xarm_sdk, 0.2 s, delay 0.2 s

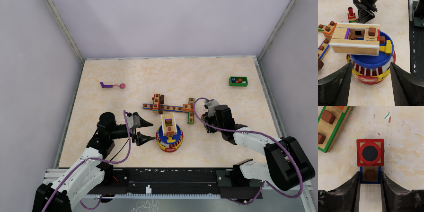R 271 -196 21, 64 27 -72, 39 -92 0, 31. L 170 89 173, 18 -98 -12, -98 -19 2, 60. Camera -157 25 959, 50 4 -87, 1 -100 -4
right.set_servo_cartesian([270.9, -196.4, 20.7, -180.0, -44.3, 23.0])
right.set_gripper_position(273)
left.set_servo_cartesian([170.0, 89.0, 173.1, 171.3, -83.3, -70.6])
left.set_gripper_position(529)

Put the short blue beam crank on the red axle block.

right.set_servo_cartesian([256.1, -193.2, 87.9, -179.7, -38.3, 15.0])
right.set_gripper_position(157)
left.set_servo_cartesian([170.6, 89.8, 172.0, 171.6, -83.3, -70.6])
left.set_gripper_position(528)
